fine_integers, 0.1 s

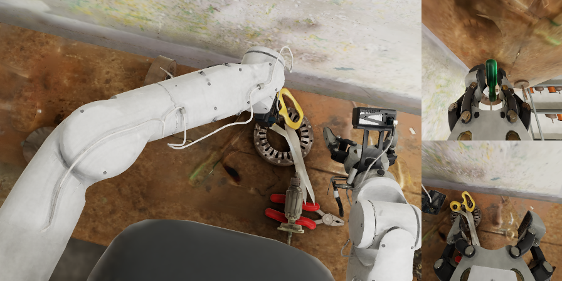R 455 -249 162, 80 11 -59, 13 -99 0, 120. L 477 59 69, 4 35 -94, -99 13 1, 22. Camera 183 -4 1022, 22 4 -97, 20 -98 0
45516,-24863,16249,-27434,-1795,-13916,12020,47719,5872,6917,-18809,21493,3539,2220

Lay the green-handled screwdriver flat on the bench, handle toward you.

45517,-24863,16250,-27434,-1795,-13916,12020,48049,5880,7555,-18778,21422,3465,0
